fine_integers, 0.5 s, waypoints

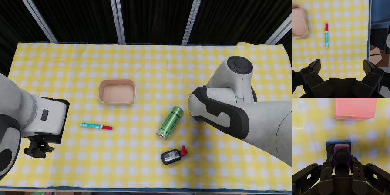R 525 -239 74, -2 2 -100, -99 14 2, 30. L 333 252 315, 1 2 -100, -100 2 -1, 85. Camera 234 -9 862, 37 2 -93, 7 -100 0
52495,-23901,7444,20532,-23736,-405,2984,33314,25168,31491,-21882,22261,109,8493

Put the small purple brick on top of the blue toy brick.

53000,-24070,7083,20626,-23630,-102,5296,33310,25168,31486,-21882,22262,111,8494
